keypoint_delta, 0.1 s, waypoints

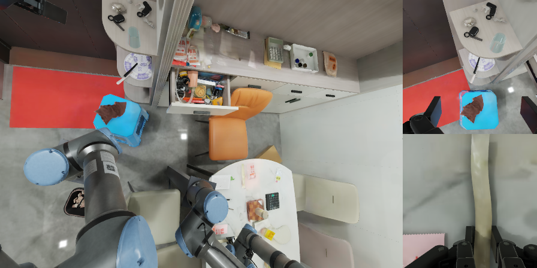R 590 1068 -652, 12 99 0, -2 0 -100, 22. L -224 440 322, 15 87 47, 95 0 -31, 88. Camera 1086, 34 94 9, 94 -34 0

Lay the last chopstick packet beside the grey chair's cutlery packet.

R501499500499500512499500487
